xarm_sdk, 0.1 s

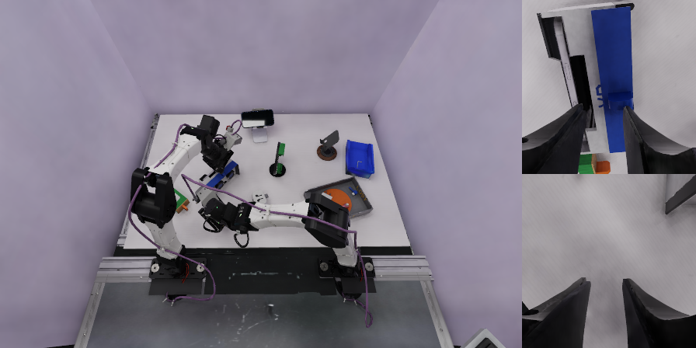R 176 182 73, 47 59 -66, 79 -61 1, 29. L 365 171 117, 25 -30 -92, -72 -70 3, 32. Camera -173 11 951, 52 -1 -85, -1 -100 0
right.set_servo_cartesian([175.6, 182.4, 73.2, 179.0, -48.7, 52.9])
right.set_gripper_position(286)
left.set_servo_cartesian([365.0, 171.2, 117.1, 177.9, -22.6, -45.0])
left.set_gripper_position(313)

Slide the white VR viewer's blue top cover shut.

right.set_servo_cartesian([175.8, 182.5, 73.4, 179.0, -48.7, 53.0])
right.set_gripper_position(290)
left.set_servo_cartesian([359.4, 166.6, 126.2, 179.6, -23.4, -44.6])
left.set_gripper_position(326)
